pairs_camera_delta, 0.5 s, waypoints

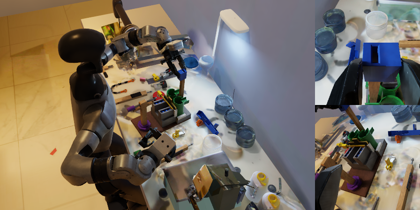R 22 103 963, 39 -44 81, 74 68 1, 72. L 91 -125 1189, 45 88 -13, -86 39 -32, 29. Camera 1028, 0 -67 -75

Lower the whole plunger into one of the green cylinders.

R: position x=+0 y=+0 z=+0 rotation rx=+0.0 ry=+0.1 rz=+0.1 grip=-1 | L: position x=-8 y=-15 z=+6 rotation rx=+0.2 ry=-0.5 rz=+0.2 grip=+17
